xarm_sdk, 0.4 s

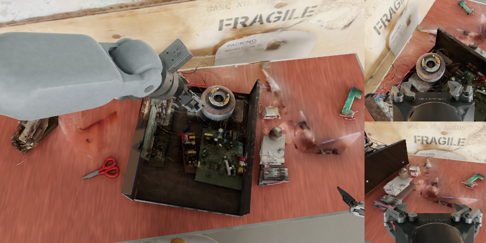R 300 -475 140, 76 27 -58, 34 -94 0, 102. L 515 -50 220, 28 -42 -86, -84 -54 -1, 81. Camera 157 -4 914, 37 -2 -93, -1 -100 1
right.set_servo_cartesian([299.6, -475.5, 140.5, 179.6, -54.3, 20.3])
right.set_gripper_position(850)
left.set_servo_cartesian([515.2, -49.7, 220.4, -179.4, -30.6, -57.7])
left.set_gripper_position(676)

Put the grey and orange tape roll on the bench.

left.set_servo_cartesian([532.1, -92.0, 183.3, -180.0, -32.0, -56.5])
left.set_gripper_position(682)
